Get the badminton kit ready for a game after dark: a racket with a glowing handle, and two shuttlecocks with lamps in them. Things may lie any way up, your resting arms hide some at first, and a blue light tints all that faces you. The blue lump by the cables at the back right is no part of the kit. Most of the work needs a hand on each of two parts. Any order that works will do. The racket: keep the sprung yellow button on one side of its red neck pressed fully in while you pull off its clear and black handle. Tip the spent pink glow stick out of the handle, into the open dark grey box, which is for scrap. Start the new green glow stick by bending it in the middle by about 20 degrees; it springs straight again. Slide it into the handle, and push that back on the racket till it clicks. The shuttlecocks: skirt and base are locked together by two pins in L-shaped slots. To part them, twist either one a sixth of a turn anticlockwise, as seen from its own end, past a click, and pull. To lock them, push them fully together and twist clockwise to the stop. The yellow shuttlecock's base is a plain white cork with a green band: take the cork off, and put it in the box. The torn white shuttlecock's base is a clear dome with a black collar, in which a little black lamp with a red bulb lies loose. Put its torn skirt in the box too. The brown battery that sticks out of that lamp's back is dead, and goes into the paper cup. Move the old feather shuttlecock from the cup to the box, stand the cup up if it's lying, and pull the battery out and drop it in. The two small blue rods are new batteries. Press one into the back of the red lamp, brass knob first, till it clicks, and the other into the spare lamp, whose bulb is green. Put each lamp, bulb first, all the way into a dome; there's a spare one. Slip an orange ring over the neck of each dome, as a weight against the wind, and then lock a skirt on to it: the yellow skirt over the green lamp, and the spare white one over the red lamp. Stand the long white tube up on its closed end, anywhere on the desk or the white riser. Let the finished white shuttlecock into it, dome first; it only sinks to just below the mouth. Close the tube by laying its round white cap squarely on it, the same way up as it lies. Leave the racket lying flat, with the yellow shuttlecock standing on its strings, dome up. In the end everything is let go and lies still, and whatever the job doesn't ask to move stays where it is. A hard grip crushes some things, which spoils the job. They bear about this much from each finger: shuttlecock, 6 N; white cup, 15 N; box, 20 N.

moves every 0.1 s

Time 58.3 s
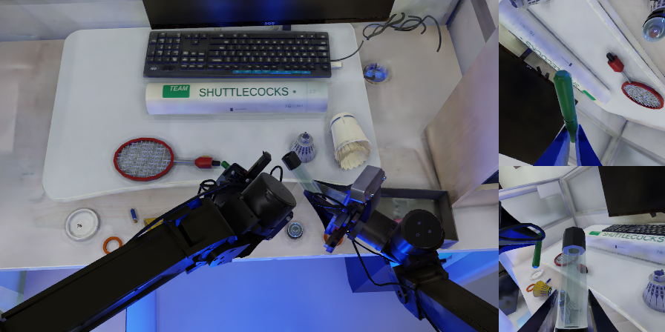C564 R519680324416501554552530580026 L486670332492556582434559453009

R458502495506469501490 L482451528524501507492
R473501493505478501490 L489466517517499505493
R488498495504489501490 L500485506509500502492
R495498497503496501490 L505495500505499500492
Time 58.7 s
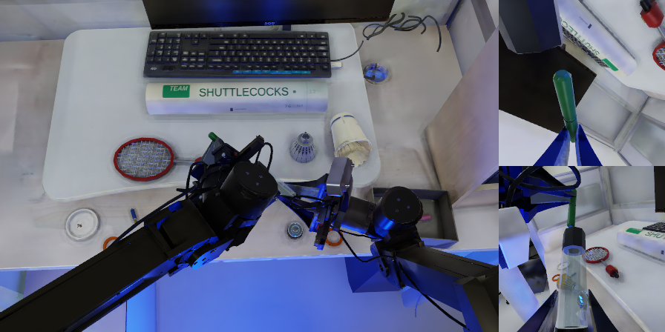C564 R510681323405499532530528591026 L483661338489540591429560464009

R498497498 L505497498503499499492
R499498499 L503497499503499498492
L500496501502499498492
L500495501
